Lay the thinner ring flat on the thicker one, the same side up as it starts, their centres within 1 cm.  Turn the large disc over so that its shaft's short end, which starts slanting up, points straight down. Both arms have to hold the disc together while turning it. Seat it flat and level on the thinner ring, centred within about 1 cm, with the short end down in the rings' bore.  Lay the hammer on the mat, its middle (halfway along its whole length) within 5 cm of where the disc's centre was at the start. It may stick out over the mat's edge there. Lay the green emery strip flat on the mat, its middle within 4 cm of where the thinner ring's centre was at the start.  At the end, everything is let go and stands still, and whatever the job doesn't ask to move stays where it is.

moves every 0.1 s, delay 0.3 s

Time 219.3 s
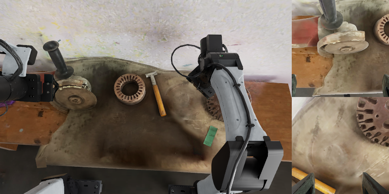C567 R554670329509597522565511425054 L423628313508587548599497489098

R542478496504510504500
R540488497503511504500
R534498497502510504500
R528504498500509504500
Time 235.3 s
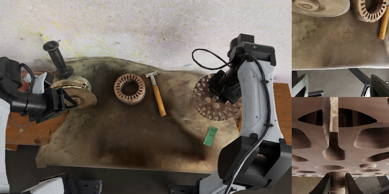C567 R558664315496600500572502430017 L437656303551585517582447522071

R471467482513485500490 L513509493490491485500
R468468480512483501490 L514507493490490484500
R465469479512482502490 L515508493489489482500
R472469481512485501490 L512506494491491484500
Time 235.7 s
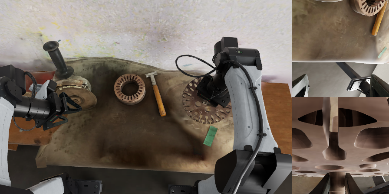C567 R547662311496600500583504445017 L441660300561578512571439536071

R468470479511483503490 L512505495490490483500
R465470477511482503490 L513505494489489482500
R473471481511485503490 L512504495490491485500
R469472479511484504490 L512503495490490484500
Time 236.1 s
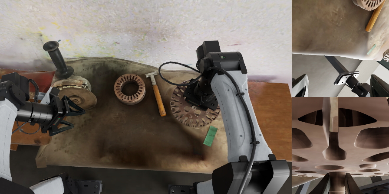C567 R538661307495600499591504459017 L444663297570571510559435548071

R466473477510482504490 L513502494488488482500
R474473480511485504490 L511502495490490484500
R470473478510484505490 L511501496489489483500
R467473476510482506490 L512500495488488482500
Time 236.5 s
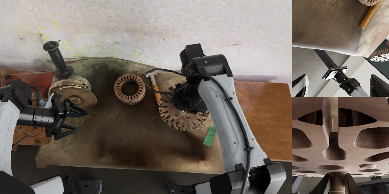C567 R528661303496600498597504475017 L447665294578562510546434560071

R475474480510486505490 L510500496490490485500
R471474478509484507490 L510499497489489484500
R468474476508482507490 L511499497488487482500
R475474480509485506490 L509499498490489485500
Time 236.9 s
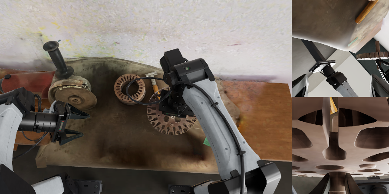C567 R518661299495600497599505491017 L450666292584554511532436570071

R470473479508484507490 L508497499489488484500
R467473479507482508490 L508497499488487483500
R473474484508486507490 L507498499490489485500
R468473484507484509490 L507497500489488484500
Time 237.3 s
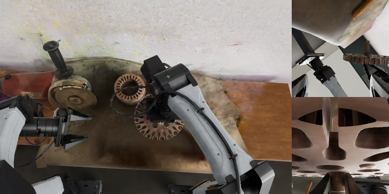C567 R510661295495600496600505505017 L452667290588546513519441578071

R463473485507482509490 L507496500488487483500
R469473489507485509490 L505497500490489485500
R466474489506485510490 L503496502494492490500
R468473489506486510490 L501496503497494493500
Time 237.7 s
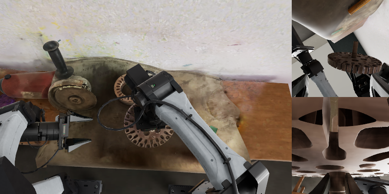C567 R501661289497600494597505523017 L455667288592535518502450586071

R467473490506485510490 L501496503497496495500
R474472491506489510490 L500497502498496496500
R477472492506490510490 L500497502498497496500
R480471493506491510490 L500497502499497496500
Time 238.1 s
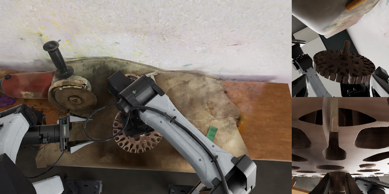C567 R493661286497600493593505536017 L455667289593532520497453588071

R479471493506491510490 L500497502499497496500
R481471493506492510490 L500498502499497496500
R483472493505492510490 L500498502499497497500
R484471493505493510490 L500498501499497497500
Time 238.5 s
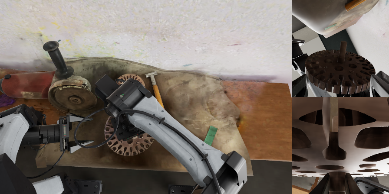C567 R488661285497600493590506542017 L455667289593531520497453588071

R484471494505493511490 L500498501498497497500
R483471493505493511490 L500498501499498497500
R485470494505494511490 L501498501499498497500
R487470495505495511490 L501498501499498497500
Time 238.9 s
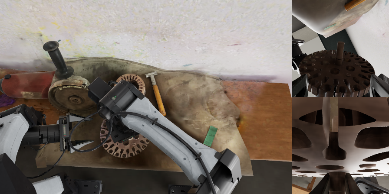C567 R486662284498600493588506547017 L455667289593531520497453588071

R490470495505496511490 L500498501499498497500
R491470495505497511490 L500498501499498497500
R491470496505497511490 L500498502499498497500
R491470495505497511490 L500498501499498497500
